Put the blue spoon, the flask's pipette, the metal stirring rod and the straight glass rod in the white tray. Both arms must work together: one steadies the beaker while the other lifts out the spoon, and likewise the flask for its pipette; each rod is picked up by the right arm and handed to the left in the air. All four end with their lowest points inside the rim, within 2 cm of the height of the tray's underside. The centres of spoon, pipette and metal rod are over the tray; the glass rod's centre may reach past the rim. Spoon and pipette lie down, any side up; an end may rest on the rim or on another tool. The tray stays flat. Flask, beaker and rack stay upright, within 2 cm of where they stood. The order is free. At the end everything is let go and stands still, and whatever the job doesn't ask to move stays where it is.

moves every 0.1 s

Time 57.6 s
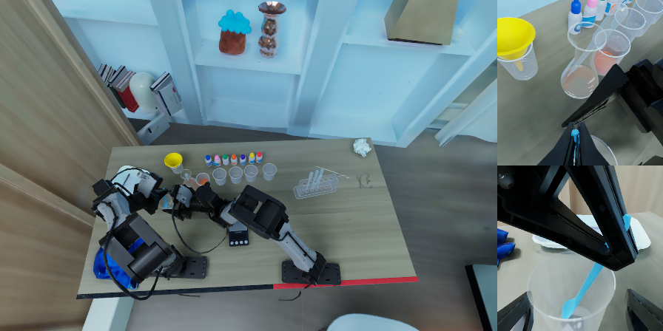C562 R425732335403518515515501599071 L427721342551563559580491440004

R500504500499501499475
R500500501500501500475
R500499501500500500487
R500499501500500500493
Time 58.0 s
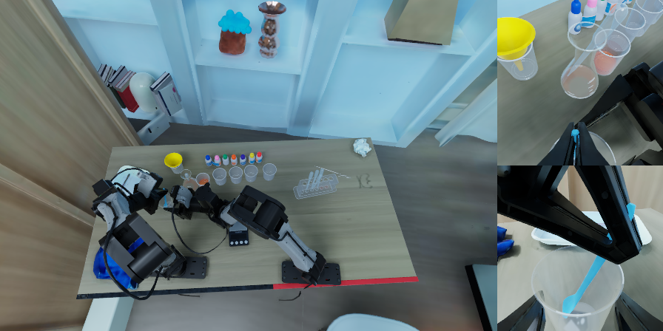C562 R425733335403519515516501599054 L427721342551563559580491440004

R500498501500500500493
R500499501500500500493
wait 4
L501491501
L501480501
L502467501
L504458500
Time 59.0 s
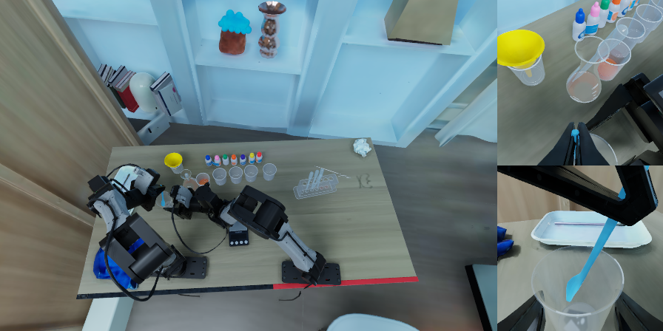C562 R425733335403519515516501599054 L426717344551563559580491440004

L506465498
L508465495
L509465494496500497497
L509464494497500498497
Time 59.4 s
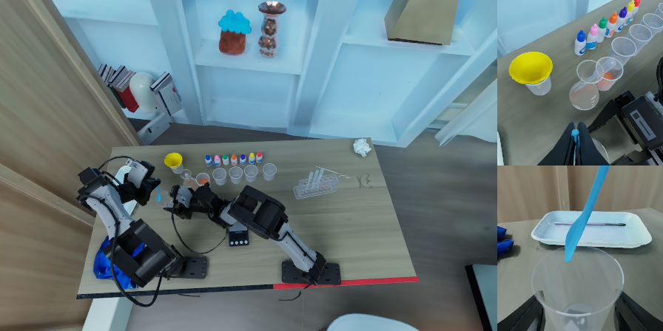C562 R425733335403519515516501599054 L425703345550562560580493441004

L507466495494500500497
L508472494489500500497
R500499500500500501514 L501486496481499503497
R500499500500500500512 L493501497475498506497
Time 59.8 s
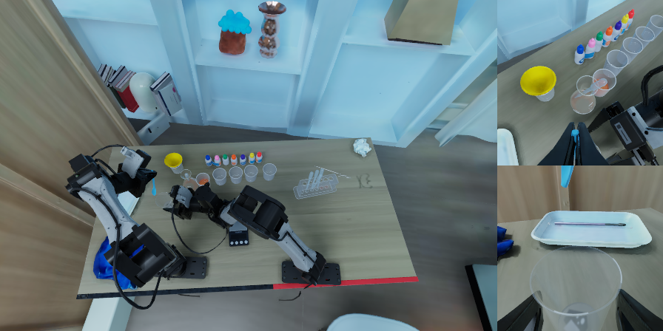C562 R425733335403519515516501599062 L425692346548567556580492441004

R500499500500500500508 L482519499470496508497
L473526501469494510497
R503497500 L466530503470493513497
R505496499 L463531504472493515497
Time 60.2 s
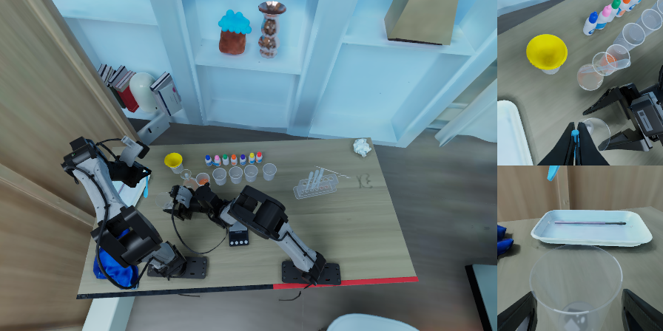C562 R425734335403520515516501599066 L417697350541583538583483447004

R506496499 L471525501478494513497
R515493496 L470526501480494513497
R523489495 L468527502480494514497
R524484496 L470525504482495513497
